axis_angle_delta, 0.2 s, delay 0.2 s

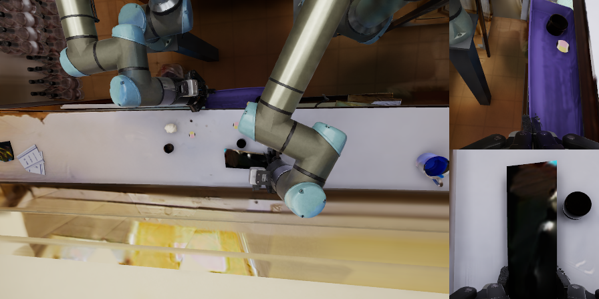R -483 -147 346, -1 32 -95, 99 -11 -4, 48. L -257 34 300, -6 -48 -87, -99 -6 10, 3. Camera -248 -193 1177, -22 21 -95, -5 -98 -20

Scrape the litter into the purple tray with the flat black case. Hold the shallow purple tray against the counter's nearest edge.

right position: 6.0 -0.9 0.0; rotation: -0.29 -0.61 -0.74 0.1; gripper: 0.8
left position: 0.0 -0.2 0.0; gripper: 0.0
